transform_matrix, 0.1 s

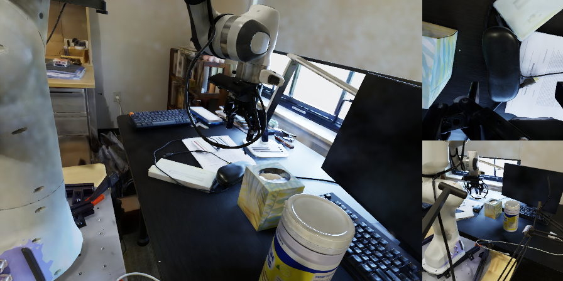R 507 154 174, -1 1 -100, -13 99 1, 88. Camera 85 -369 455, 48 77 -43, 87 -47 14
matrix: -0.992 -0.126 -0.011 0.507 -0.126 0.992 0.006 0.154 0.010 0.007 -1.000 0.174; gripper: 0.088

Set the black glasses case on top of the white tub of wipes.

matrix: -0.994 -0.113 0.001 0.522 -0.113 0.994 -0.004 0.155 -0.001 -0.004 -1.000 0.149
